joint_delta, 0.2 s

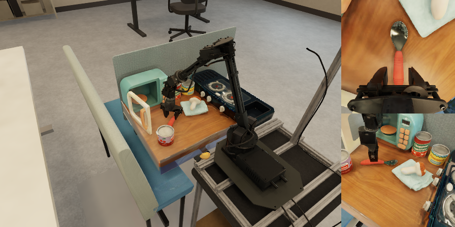R joints 18 22 23 3 44 -113, 301 94 44, -3 -2 -100, -78 -63 4, 35. Camera -306 438 664, 66 -37 -66, -49 -87 0

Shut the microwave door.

R547443409470631672501
